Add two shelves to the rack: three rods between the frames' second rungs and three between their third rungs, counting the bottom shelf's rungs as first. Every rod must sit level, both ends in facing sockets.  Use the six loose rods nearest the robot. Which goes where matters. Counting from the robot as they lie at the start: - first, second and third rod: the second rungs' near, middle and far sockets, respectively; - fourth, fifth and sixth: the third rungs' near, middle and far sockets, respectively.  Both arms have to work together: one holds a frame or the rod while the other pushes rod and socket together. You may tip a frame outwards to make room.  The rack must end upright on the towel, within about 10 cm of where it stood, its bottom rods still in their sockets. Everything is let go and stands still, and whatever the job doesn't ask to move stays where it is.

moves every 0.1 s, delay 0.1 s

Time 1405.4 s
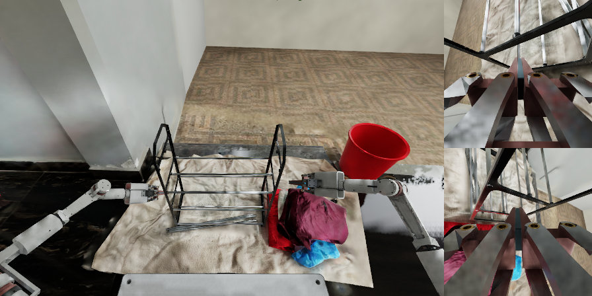C545 R563680380446566552507442581000e630648256 L427724396562565544500557418000e360639281 E500545

R497503507
R496505511500500501500
R496506512
R496506511
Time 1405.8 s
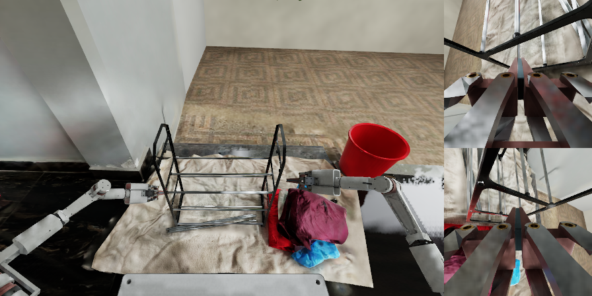C545 R562681384446566552508442581000e628648259 L427724396562565544500557418000e360639281 E500545

R496506511500499501500
R496505510
R497504508
R497503507
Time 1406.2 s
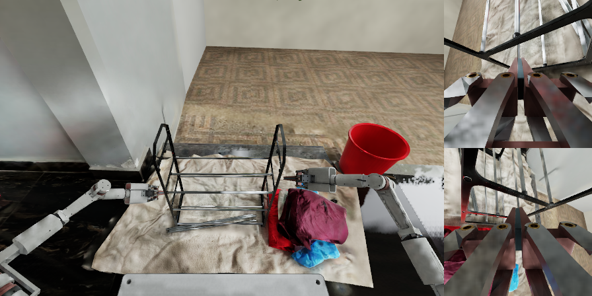C545 R560684388444565552508442581000e626648262 L427724396562565544500557418000e360639281 E500545

R497503507500500501500
R498503507
R498503506
R498503505
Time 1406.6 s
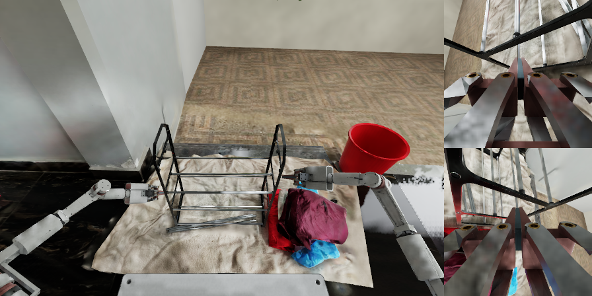C545 R560685391444565552508442581000e624648265 L427724396562565544500557418000e360639281 E500545

R498503505500499501500
R498502504
R499502504
R499502504
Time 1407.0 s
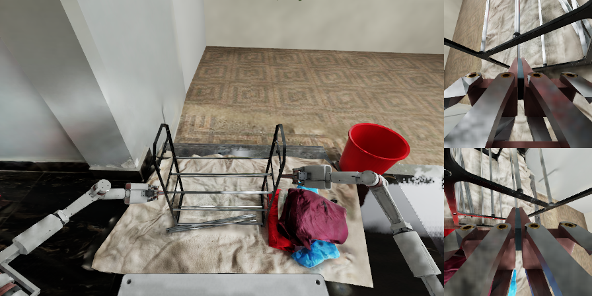C545 R559686392443564551508442581000e623648266 L427724396562565544500557418000e360639281 E500545

R499502503
R499501503
R499501503
R499502504
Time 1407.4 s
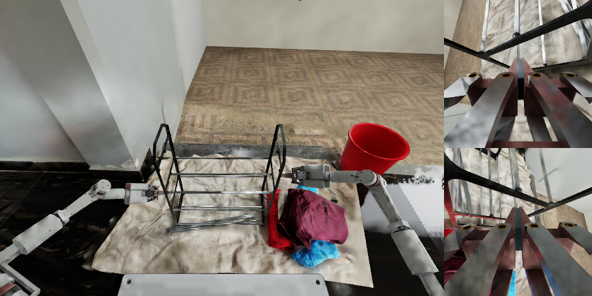C545 R559687394443564551508442581000e622648267 L427724396562565544500557418000e360639281 E500545

R498502504
R498502503
R499502503
R499502503
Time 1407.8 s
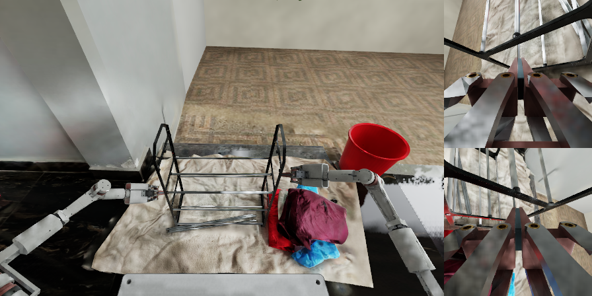C545 R558688395443564551508443581000e621648269 L427724396562565544500557418000e360639281 E500545

R499501503
hold
hold
hold
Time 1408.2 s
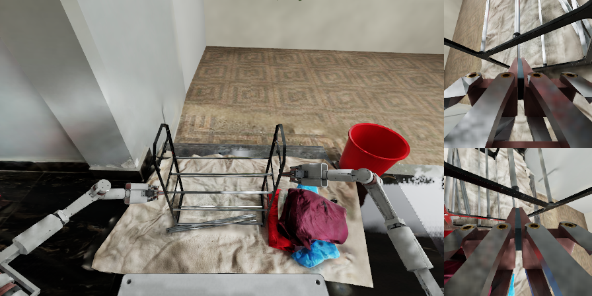C545 R558688396443564551508442581000e621648269 L427724396562565544500557418000e360639281 E500545

hold
R499500500 L501500500
R498500500 L503500500
R498500500 L504500500
R498500500 L504500500
R498500500 L504500500
L503500500
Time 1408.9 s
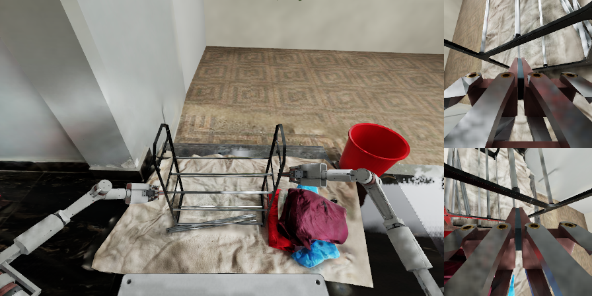C545 R557688396443564551508442581000e621648269 L428725396562565545500557418000e360639281 E500545

R498500500 L503500500
R498500500 L503500500
R498500500 L504500500
R498500500 L504500500
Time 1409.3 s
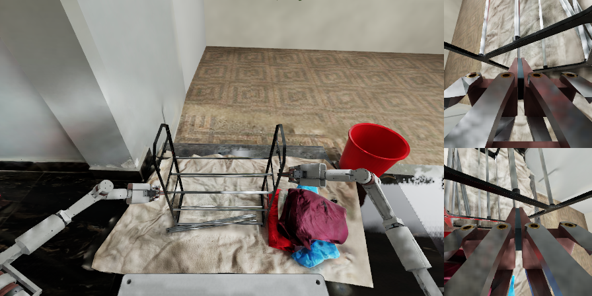C545 R556688396443564551508443581000e620648269 L429725396562565545500557418000e361639281 E500545

R497500500 L504500500
L503500500
hold
hold
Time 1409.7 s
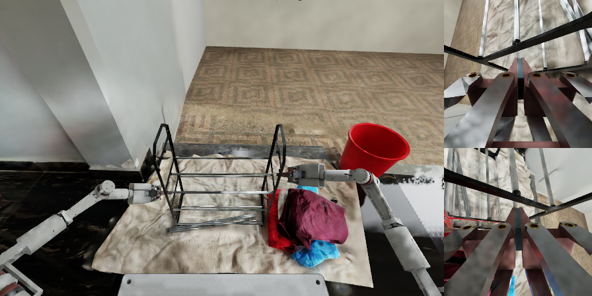C545 R556688396443564551508443582000e620648270 L430725396562565544500557418000e361640281 E500545

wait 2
L502500500
R499500500 L503499501
R497500500 L504499501
R498500500 L502500501
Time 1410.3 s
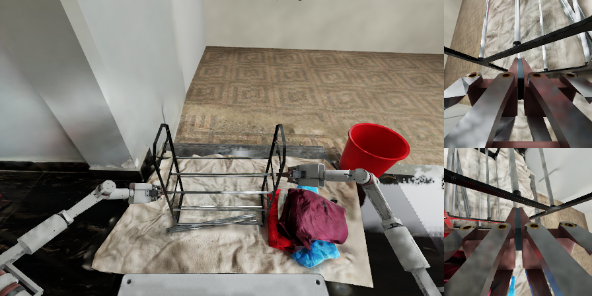C545 R555689396443564551508443582000e620648270 L431725397562565545500557418000e362640281 E500545

R498500500 L502500501
R498500500 L503499501
R497500500 L504499501
R498500500 L503499501
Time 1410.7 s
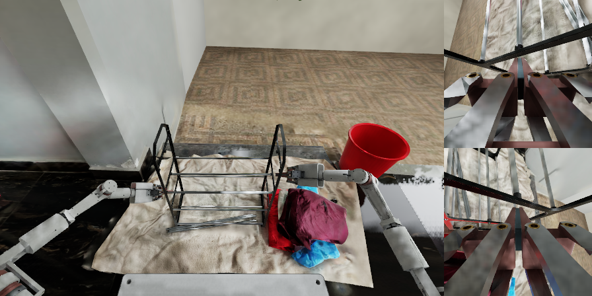C545 R554689396443564551508443582000e619648270 L433724397562565545500557418000e362640282 E500545

R498500500 L502499501
R497500500 L502500500
R497500500
L501500500
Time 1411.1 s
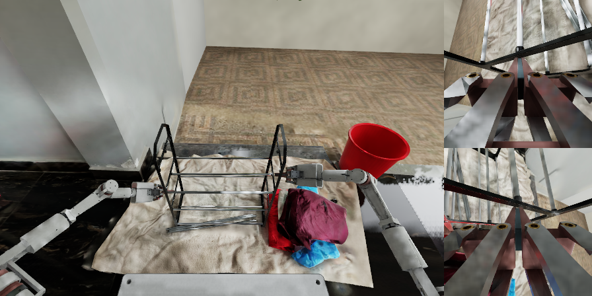C545 R553689396443564551508443582000e619648270 L433724397562565545500557418000e363640282 E500545

L502500500
L502500500
L502500500
hold
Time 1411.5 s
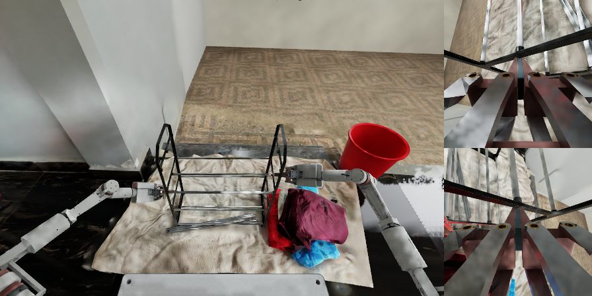C545 R553689396443564551508443582000e619648270 L434724397562565545500557418000e363640282 E500545

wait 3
L501500500
hold
L502500500
hold
L502500500
R499500500
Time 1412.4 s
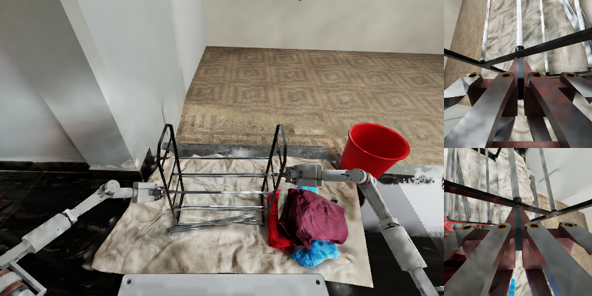C545 R553689396443564551508443582000e619648270 L434724397562565545500557418000e363640282 E500545

L502500500
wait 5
L501500500
L502500500
L502500499
L502500500
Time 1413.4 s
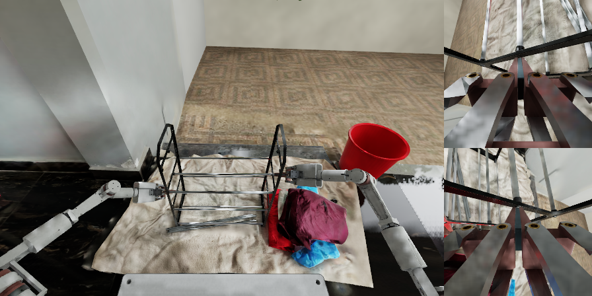C545 R553689396443564551508443582000e619648270 L435724398562565545500557418000e364640282 E500545

hold
L502500500
hold
hold
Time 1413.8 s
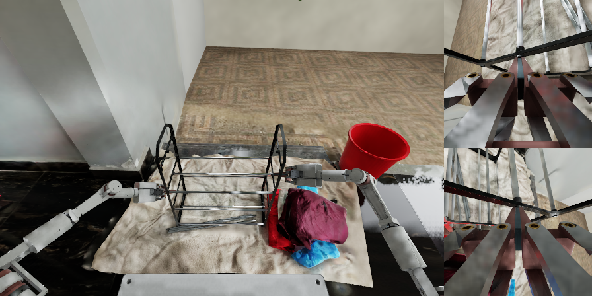C545 R553689396443564551508443582000e619648270 L436724398562565545500557418000e364640282 E500545

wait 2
R503499500 L496500500
R505499500 L492500500
R508498499499500501514 L488499499500500500514
R512497498500500501510 L487497498500500500510
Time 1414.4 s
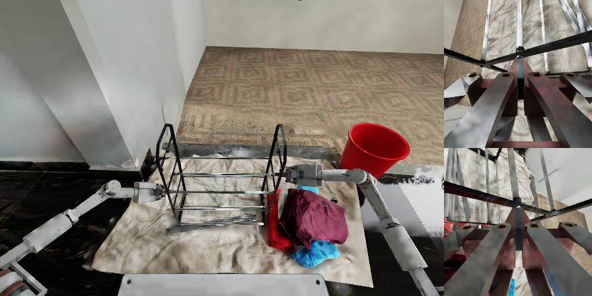C545 R554688395442564551509443582001e619648270 L434724397562564545500557418001e363640282 E500545

R513497497500500500509 L485497498500500501509
R511498497 L487497498
R510495496500500500520 L488495497500500500520
R510493494500500500520 L489493496500500500520
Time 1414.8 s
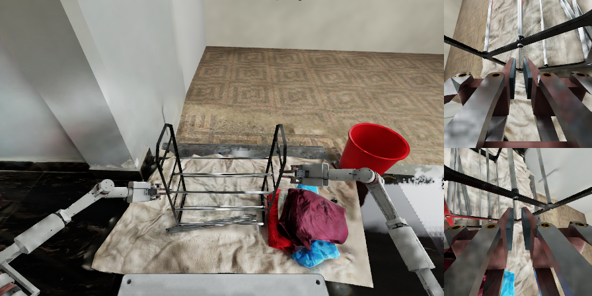C545 R559686395442564551509443582017e622647269 L429722396562565544500557418017e359639280 E500545

R511492494500500500513 L488493495501500500514
R511492494 L488493495
R511492494 L488493494
R506496496 L493495497
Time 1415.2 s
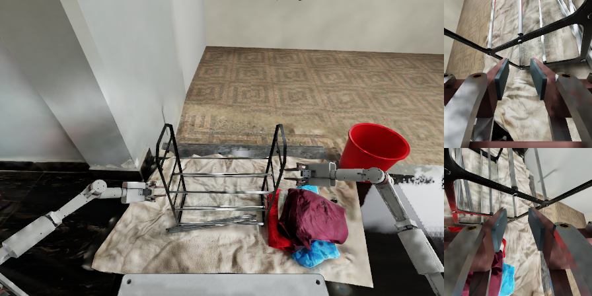C545 R563682392442564551509443582029e626647266 L425719394562564545500558418030e355638277 E500545

R506496496 L494496496
R507493494 L492493495
R508491493 L489491494
R509491493 L490491494
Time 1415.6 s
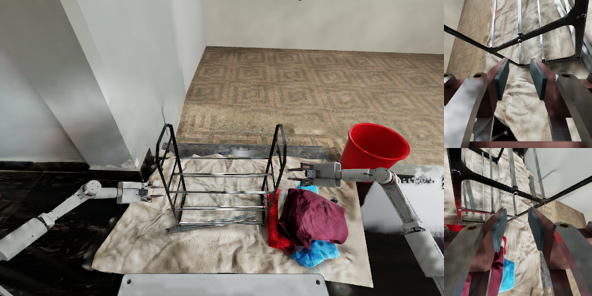C545 R566680390442564551509443582029e628646264 L422716392562564545500558418030e351637275 E500545

R509492493 L490492493
R508492494 L491492494
R505496497 L494496497
R502499499 L498499499
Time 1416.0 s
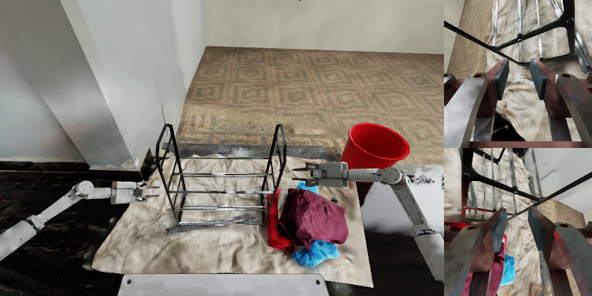C545 R569677387442564551509443582029e631646263 L418713390562564545500558418030e348636272 E500545

hold
hold
hold
hold
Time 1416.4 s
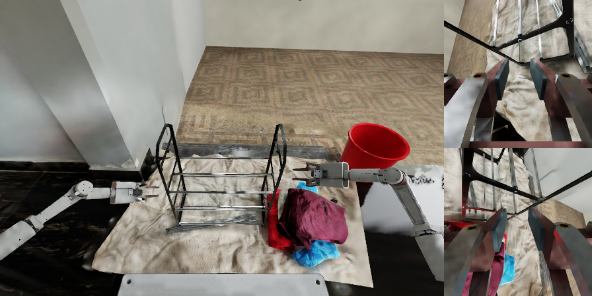C545 R569677387442564551509443582029e631646263 L419713390562564545500558418030e347635272 E500545

hold
hold
hold
hold
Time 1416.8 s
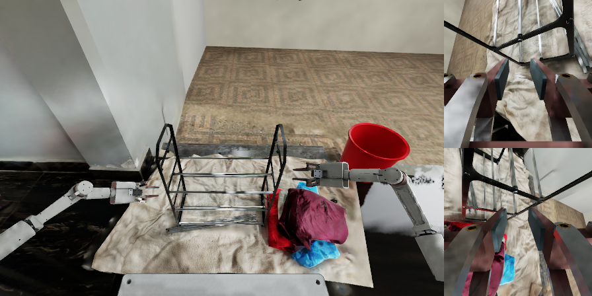C545 R569677387442564551509443582029e631646263 L419713390562564545500558418030e347635272 E500545

hold
hold
hold
hold
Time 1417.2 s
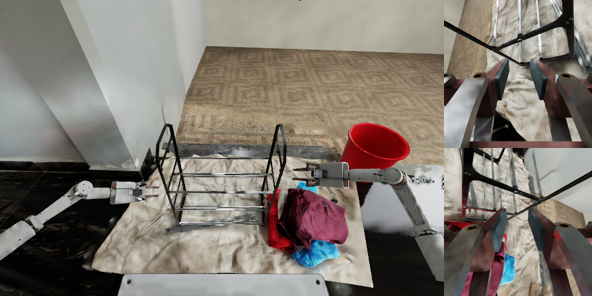C545 R569677387442564551509443582029e631646263 L419713390562564545500558418030e347635272 E500545

done
